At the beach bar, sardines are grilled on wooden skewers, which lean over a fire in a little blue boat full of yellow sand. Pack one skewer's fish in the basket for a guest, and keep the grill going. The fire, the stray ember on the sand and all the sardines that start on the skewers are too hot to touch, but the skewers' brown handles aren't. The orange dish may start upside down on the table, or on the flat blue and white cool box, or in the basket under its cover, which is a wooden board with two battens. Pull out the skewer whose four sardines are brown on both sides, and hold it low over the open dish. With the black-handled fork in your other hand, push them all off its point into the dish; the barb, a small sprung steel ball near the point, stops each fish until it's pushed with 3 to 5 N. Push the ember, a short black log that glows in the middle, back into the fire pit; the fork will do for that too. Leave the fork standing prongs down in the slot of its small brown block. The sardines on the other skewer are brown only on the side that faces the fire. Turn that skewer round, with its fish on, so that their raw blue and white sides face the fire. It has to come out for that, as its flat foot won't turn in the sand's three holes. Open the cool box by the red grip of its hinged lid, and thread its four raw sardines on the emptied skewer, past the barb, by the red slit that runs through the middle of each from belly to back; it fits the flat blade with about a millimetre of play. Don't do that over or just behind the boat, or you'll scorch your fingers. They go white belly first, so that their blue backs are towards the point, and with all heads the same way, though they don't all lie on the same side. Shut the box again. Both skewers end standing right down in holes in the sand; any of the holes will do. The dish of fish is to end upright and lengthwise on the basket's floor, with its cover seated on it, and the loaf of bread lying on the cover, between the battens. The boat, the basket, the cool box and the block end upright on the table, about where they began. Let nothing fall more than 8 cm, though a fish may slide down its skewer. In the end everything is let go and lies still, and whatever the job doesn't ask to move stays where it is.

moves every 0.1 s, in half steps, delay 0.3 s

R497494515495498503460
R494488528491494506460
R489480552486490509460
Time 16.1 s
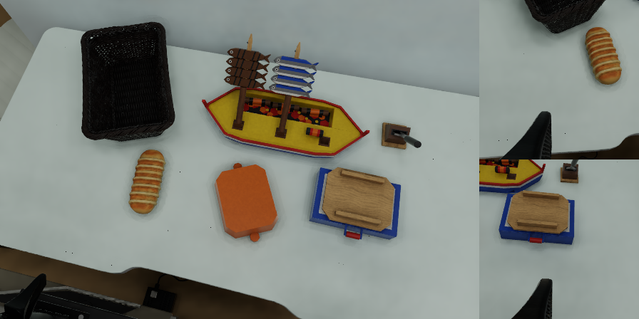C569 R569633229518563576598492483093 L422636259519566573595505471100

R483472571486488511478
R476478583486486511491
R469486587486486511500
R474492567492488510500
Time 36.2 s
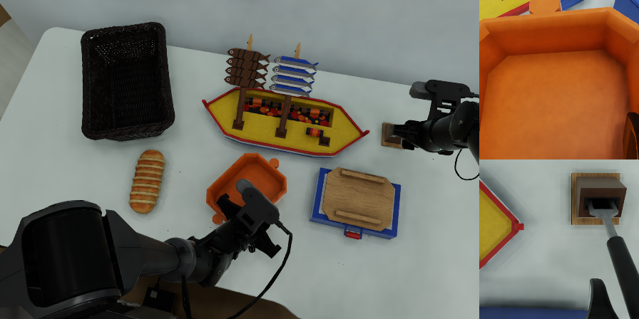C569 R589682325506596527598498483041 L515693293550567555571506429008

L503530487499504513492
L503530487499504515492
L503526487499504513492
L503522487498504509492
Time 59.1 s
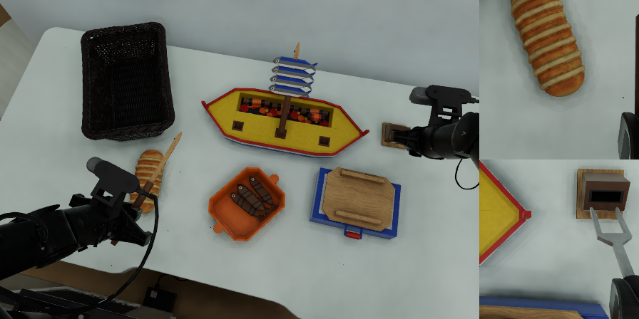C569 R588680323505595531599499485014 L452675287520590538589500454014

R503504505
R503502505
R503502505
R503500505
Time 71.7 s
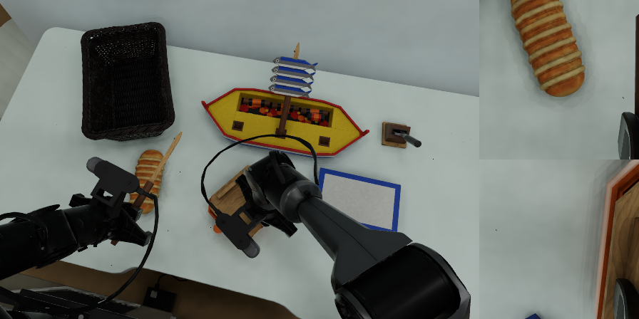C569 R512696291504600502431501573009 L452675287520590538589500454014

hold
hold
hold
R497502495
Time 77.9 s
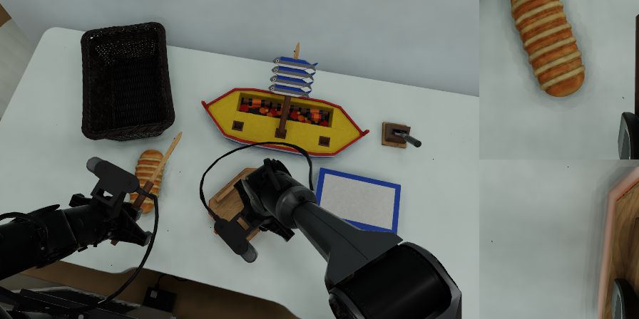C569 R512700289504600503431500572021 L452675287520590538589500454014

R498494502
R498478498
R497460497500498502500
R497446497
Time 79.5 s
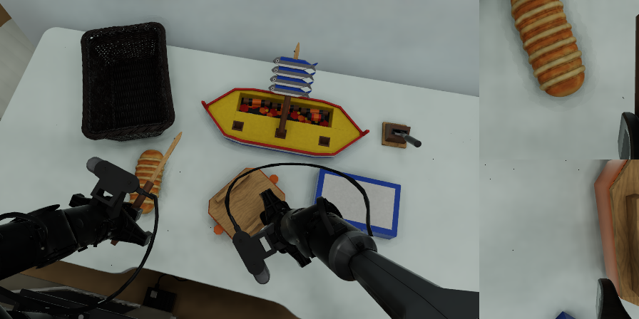C569 R519689282487596526456470585031 L452675287520590538589500454014

R561506498528540516500
R570512502527544510500
R577514503527544508500
R583520504526544504500
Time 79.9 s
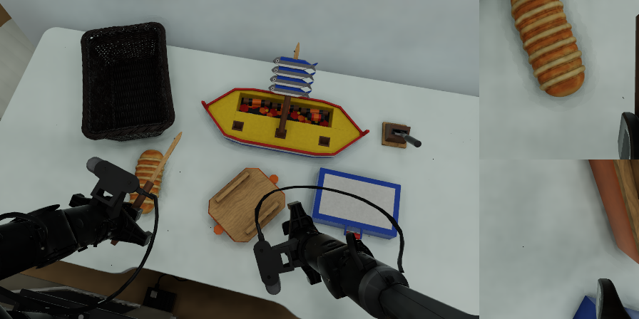C569 R527690280485589542479455587031 L452675287520590538589500454014

R588528499523542501500
R566522499516532498500
R561518498516528496500
R559516497513524495500
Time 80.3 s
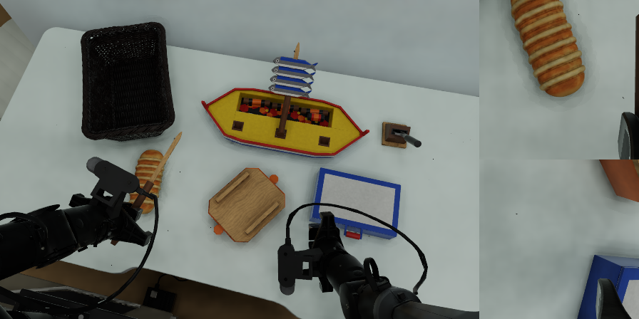C569 R540693280494582557500443582031 L452675287520590538589500454014

R560516493513524495500
R554514492511520493500
R536508494507514496500
R532506495505512497500
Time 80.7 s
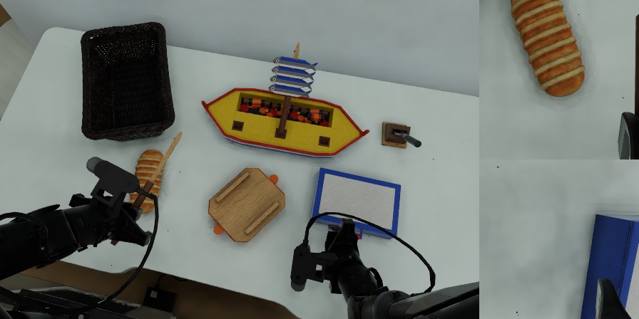C569 R548696280504577564509436576031 L452675287520590538589500454014

R529506493503512497500
R529506491503510495500
R528506489503510495500
R526506490503510495500
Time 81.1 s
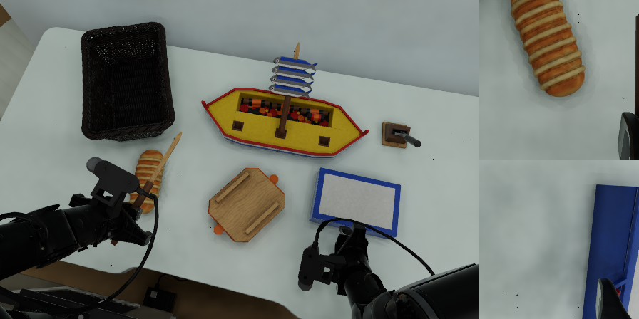C569 R553697280509574567512432573031 L452675287520590538589500454014

R527506492503510497500
R527504492503510497500
R521504493502506498500
R515502493
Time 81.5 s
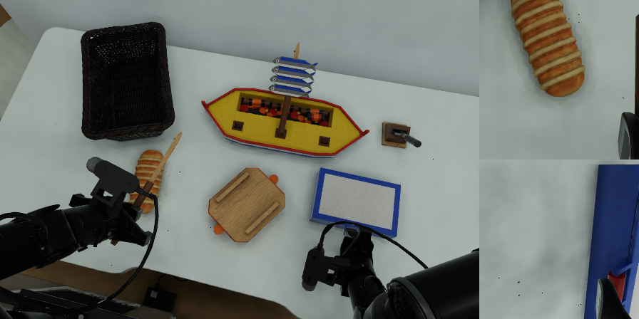C569 R556698279513572568513431571031 L452675287520590538589500454014

R511502493
R509502494
R507502494
R507502494
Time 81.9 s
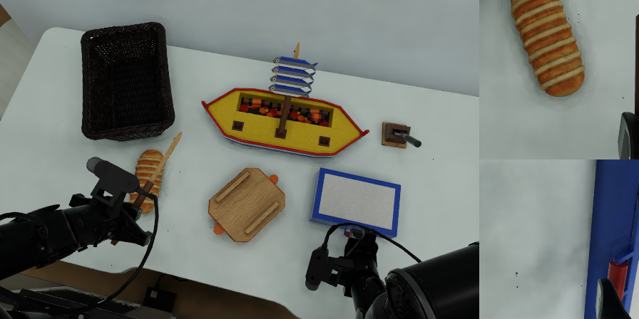C569 R558698279515572568514430570031 L452675287520590538589500454014

R505502495
R503502497
hold
hold
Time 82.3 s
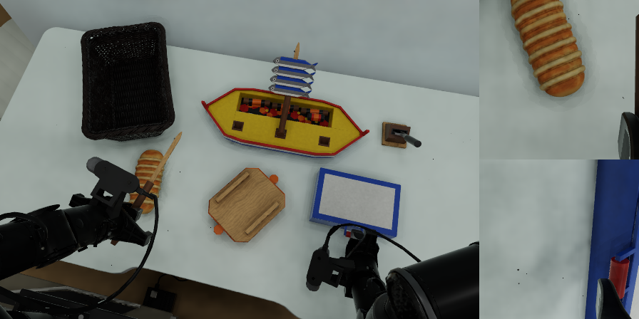C569 R558698278515572568514430570031 L452675287520590538589500454014

hold
R504510507
R504520518
R501526531502500502500
R495526542505498503500
R492516537507496503500
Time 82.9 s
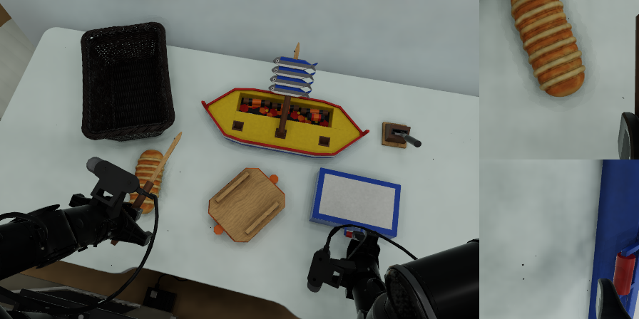C569 R560700277517573566515432571031 L452675287520590538589500454014

R491506523504496501500
R492500512502498502478
R495500503500498502478
R493478506501496504489
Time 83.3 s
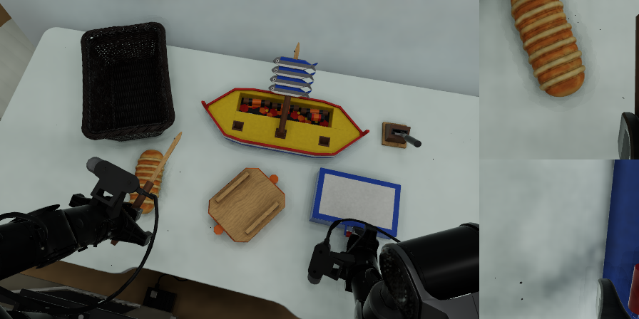C569 R560703282517572568515430570031 L452675287520590538589500454014

R493460506501492506500
R495442513502490510500
R494434520503488512500
R494432530501488512506
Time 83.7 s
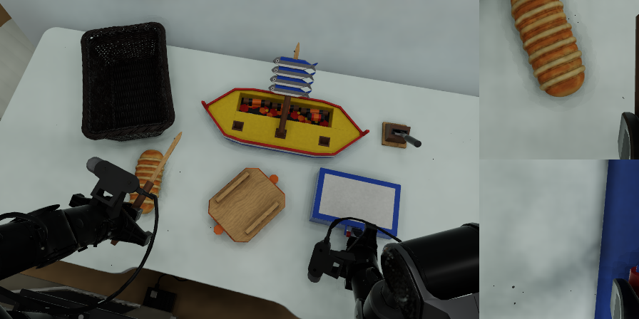C569 R560701282516572568516430570013 L452675287520590538589500454014

R494428538503488512500
R501424543498490509514
R505416550497490507500
R507420558495494505496
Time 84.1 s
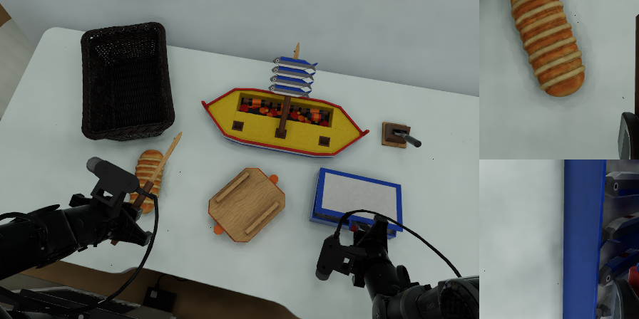C569 R561692284508573567517432572013 L452675287520590538589500454014

R507426560490496502489
R509432568488500501494
R512436571485502499500
R513446565487502497500
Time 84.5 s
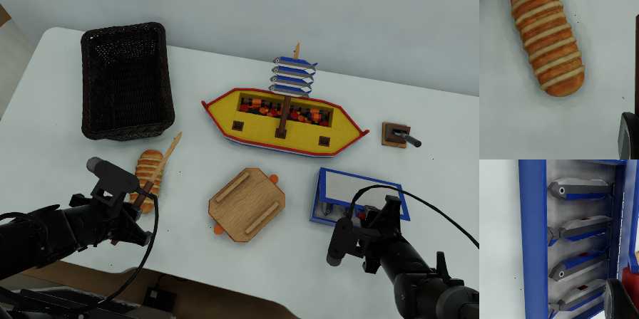C569 R562681292503578562518438577015 L452675287520590538589500454014

R513452559489502496500
R515458566487500499500
R516464570485500499500
R512472555490500500500
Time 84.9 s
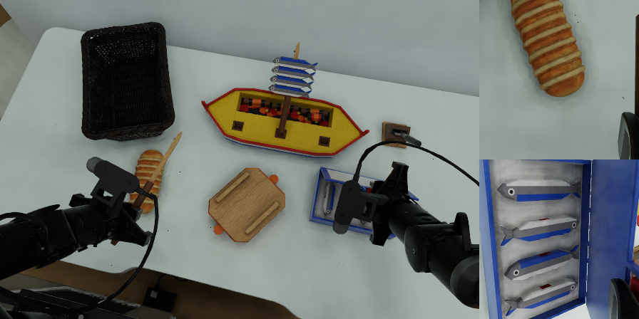C569 R564675300505583556519444581015 L452675287520590538589500454014

R511480547490500500500
R508484543491498498500
R508484545491498498500
R508486537493500497500
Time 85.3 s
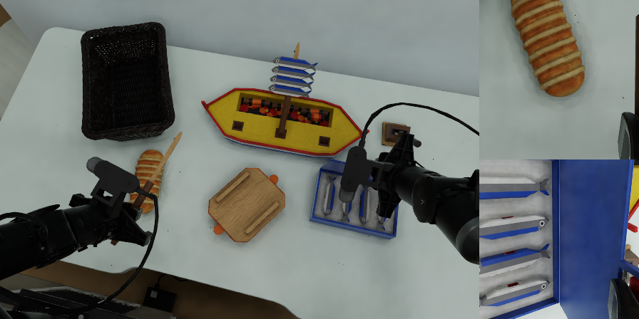C569 R566672309505587549519451585015 L452675287520590538589500454014

R506486527
R505488523495500497500
R503490524
R503490524495498497500
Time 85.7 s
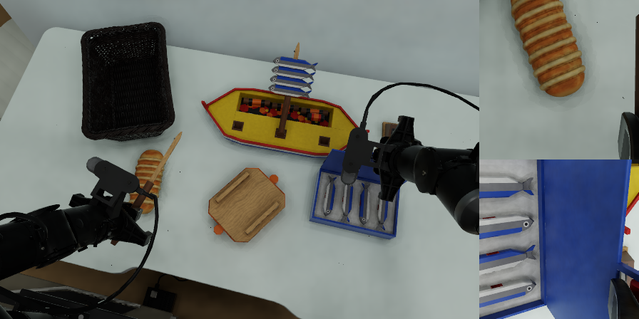C569 R567672315505589545520455587015 L452675287520590538589500454014

R503490524
R503490522495498497500
R502492518
R501490512
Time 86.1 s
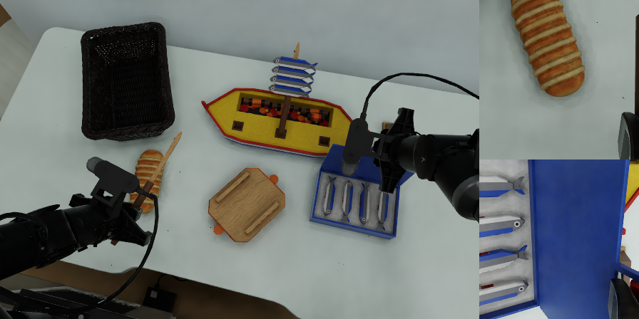C569 R568672318506590542520457588015 L452675287520590538589500454014

R500490508
R499490506
R499490506
R499490506
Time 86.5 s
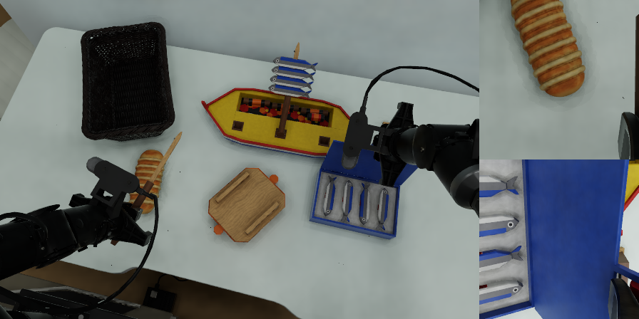C569 R568672320506591541520459589015 L452675287520590538589500454014

R499490504
R499492504
R499492504
R499494504
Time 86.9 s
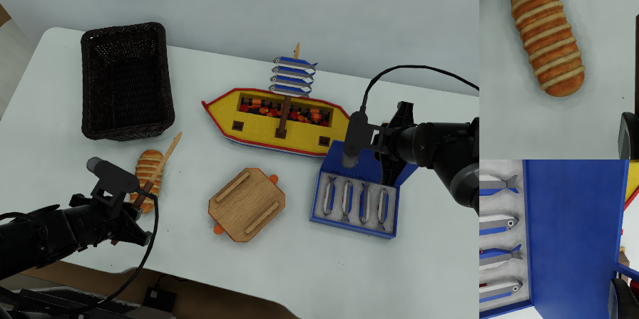C569 R568672320506591540520459589015 L452675287520590538589500454014

R499494504
R500494502
R500496502
hold
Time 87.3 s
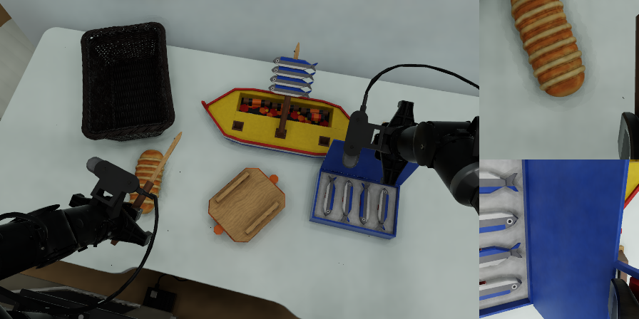C569 R568671320507591540519459589015 L452675287520590538589500454014

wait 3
R500498502502500500514 L503492503506508499490
R498498500502500500514 L507484505512516497490
R499484494500500500508 L512476508520528498490
R496472484 L514470507526534496490
R497464476 L515468505528538498490
R495462470 L517466504530540497490
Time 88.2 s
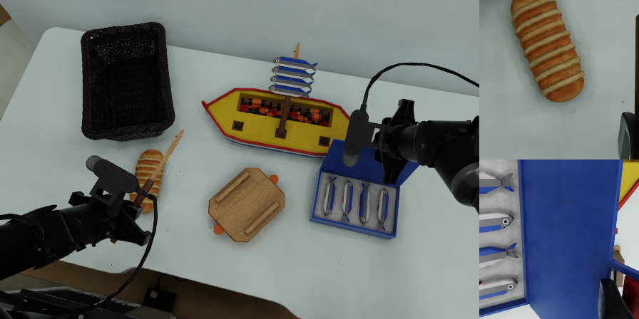C569 R568670321507591542519458589029 L453673288524588541586501448014

R496482466497510507500 L517464502531540499490
R498502464500518510500 L519464502531540499490
R502520456502530518500 L518464500533538501490
R505524458507538521500 L518462498533538501490
